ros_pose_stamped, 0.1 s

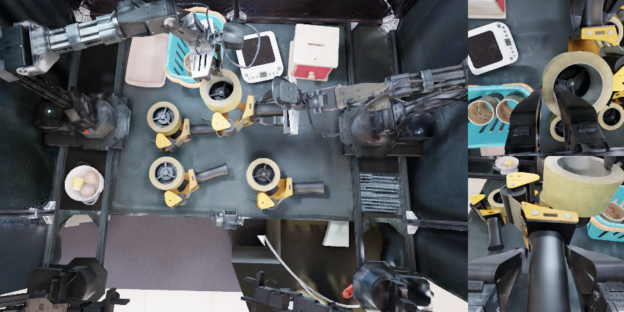R -15 -73 220, 1 84 -55, 100 2 5, 44. L 79 40 274, -6 -44 -90, -100 3 5, 18. Camera -280 -4 959, 18 0 -98, 3 -100 0
right_pose: {position: {x: -0.0149, y: -0.0727, z: 0.2199}, orientation: {x: -0.606, y: -0.639, z: -0.348, w: 0.323}}
right_gripper: {position: 0.0439}
left_pose: {position: {x: 0.0785, y: 0.0405, z: 0.2740}, orientation: {x: 0.681, y: -0.696, z: 0.137, w: 0.180}}
left_gripper: {position: 0.0177}

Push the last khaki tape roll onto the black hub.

right_pose: {position: {x: -0.0127, y: -0.0719, z: 0.2215}, orientation: {x: -0.605, y: -0.638, z: -0.351, w: 0.323}}
right_gripper: {position: 0.0338}
left_pose: {position: {x: 0.0763, y: 0.0399, z: 0.2707}, orientation: {x: 0.683, y: -0.698, z: 0.150, w: 0.156}}
left_gripper: {position: 0.0000}
